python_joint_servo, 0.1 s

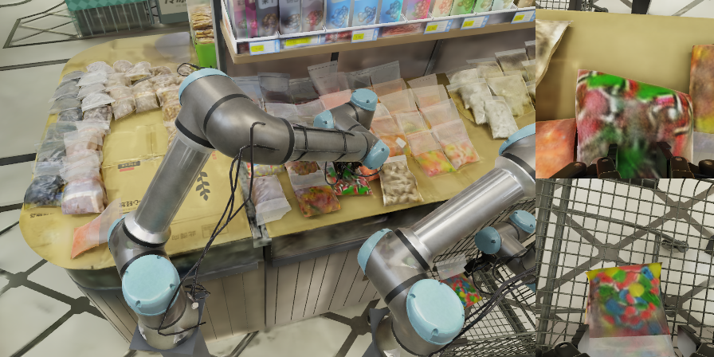R joints 29 -33 109 -161 -91 -85, 367 -701 -261, -6 7 -100, -41 91 9, 88. L joints 37 -53 80 -118 -90 -76, 531 -178 49, -1 0 -100, -40 92 0, 42. Camera -319 22 924, 67 6 -74, 9 -100 1
right.servo_j([0.510, -0.575, 1.905, -2.807, -1.589, -1.480])
right.gripper.move(0.088)
left.servo_j([0.652, -0.917, 1.400, -2.054, -1.573, -1.331])
left.gripper.move(0.042)

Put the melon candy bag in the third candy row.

left.servo_j([0.651, -0.911, 1.408, -2.067, -1.574, -1.334])
left.gripper.move(0.002)
